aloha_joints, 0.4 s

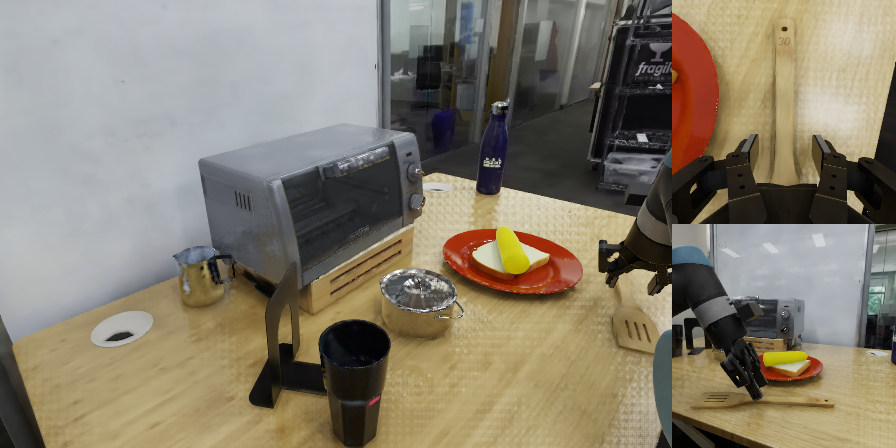R joints -241 -94 155 -179 -93 5, 283 -260 40, 18 -43 -88, -92 -39 0, 48. Camera 168 490 423, 69 -59 -41, -65 -76 -2
[-4.207, -1.641, 2.704, -3.120, -1.621, 0.092, 0.56]

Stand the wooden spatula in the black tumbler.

[-4.207, -1.564, 2.721, -3.217, -1.618, 0.086, 0.40]
